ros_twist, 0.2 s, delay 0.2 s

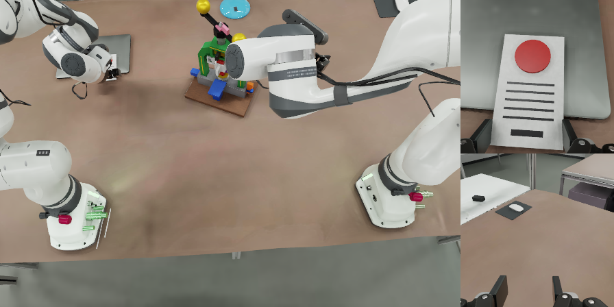R 282 -265 374, 47 -72 -51, -82 -57 4, 51. L 533 481 15, 54 5 -84, 11 -99 0, 72. Camera -315 14 1057, 41 -2 -91, -6 -100 -1

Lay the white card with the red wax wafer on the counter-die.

right_twist: {linear: {x: 0.000, y: 0.000, z: 0.000}, angular: {x: 0.00, y: 0.00, z: 0.00}}
right_gripper: {position: 0.050}
left_twist: {linear: {x: -0.015, y: -0.037, z: 0.116}, angular: {x: -0.03, y: 0.00, z: -0.04}}
left_gripper: {position: 0.072}
